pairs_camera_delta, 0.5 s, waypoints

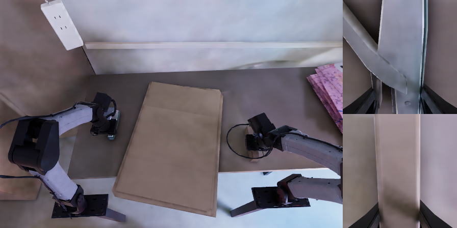R 365 138 893, 5 24 97, 100 2 -6, 32. L -295 86 942, 2 41 91, 100 5 -4, 49. Camera 863, -1 -52 -85

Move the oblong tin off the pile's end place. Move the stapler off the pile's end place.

R: position x=+0 y=-19 z=-19 rotation rx=+1.4 ry=-0.8 rz=+0.4 grip=-32 | L: position x=-4 y=-18 z=-22 rotation rx=+1.2 ry=+0.2 rz=-0.1 grip=-42
